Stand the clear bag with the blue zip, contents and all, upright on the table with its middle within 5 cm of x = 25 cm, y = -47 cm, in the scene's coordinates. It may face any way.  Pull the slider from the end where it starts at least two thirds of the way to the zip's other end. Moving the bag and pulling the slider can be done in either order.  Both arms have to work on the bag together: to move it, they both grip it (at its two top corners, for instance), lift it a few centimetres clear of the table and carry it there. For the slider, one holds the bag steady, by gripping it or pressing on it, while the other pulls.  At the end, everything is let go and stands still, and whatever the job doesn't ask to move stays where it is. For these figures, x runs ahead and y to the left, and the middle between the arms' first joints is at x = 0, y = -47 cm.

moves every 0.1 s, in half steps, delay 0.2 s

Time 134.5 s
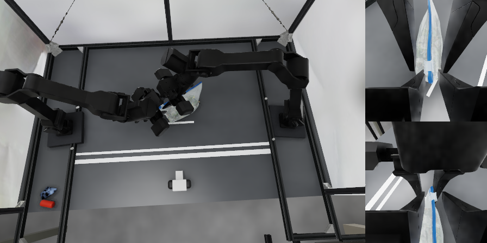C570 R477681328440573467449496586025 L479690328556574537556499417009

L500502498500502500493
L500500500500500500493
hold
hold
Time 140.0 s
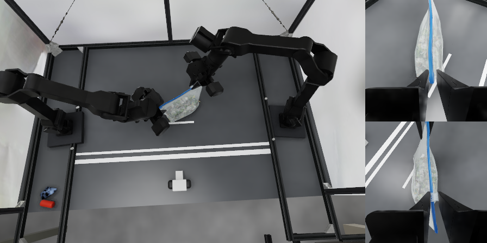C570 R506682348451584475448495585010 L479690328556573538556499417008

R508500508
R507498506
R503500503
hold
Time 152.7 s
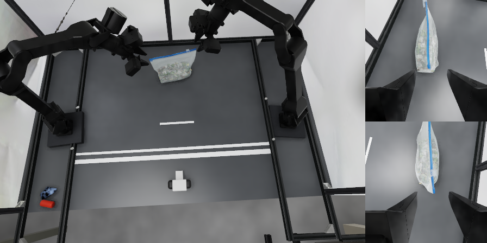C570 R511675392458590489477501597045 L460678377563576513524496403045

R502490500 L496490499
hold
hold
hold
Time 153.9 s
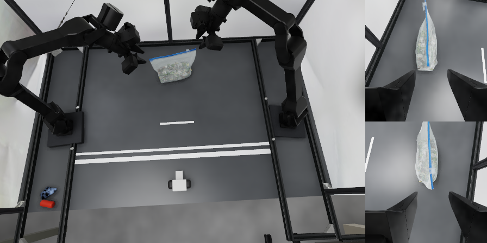C570 R512673392458590489477501597045 L459675377563577513524496403045

hold
hold
hold
hold
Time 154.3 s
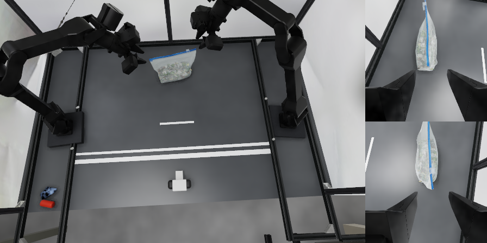C570 R512673392459590489477501597045 L459675377563577513524496403045

done
